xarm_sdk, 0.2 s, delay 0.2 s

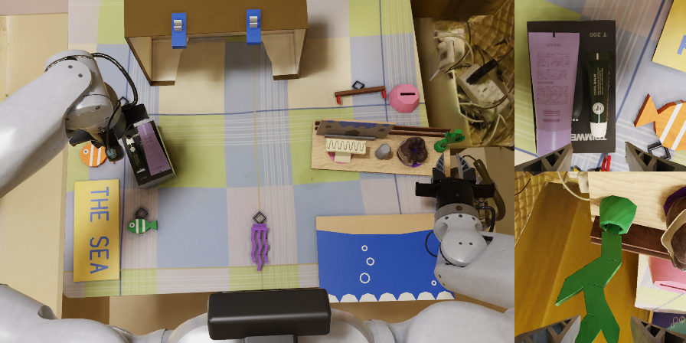R 328 -391 97, 85 -19 -49, 10 97 -21, 24. L 383 261 160, 0 0 -100, -33 94 -1, 26. Camera 91 11 1116, 22 -1 -98, -5 -100 0
right.set_servo_cartesian([327.5, -391.2, 96.9, -156.3, 57.9, -165.3])
right.set_gripper_position(247)
left.set_servo_cartesian([382.7, 260.9, 159.5, -179.7, 0.1, -160.8])
left.set_gripper_position(267)

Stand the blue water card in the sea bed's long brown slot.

right.set_servo_cartesian([324.5, -395.3, 97.9, -156.4, 57.9, -165.8])
right.set_gripper_position(254)
left.set_servo_cartesian([382.8, 260.7, 159.5, -179.6, 0.1, -160.8])
left.set_gripper_position(264)
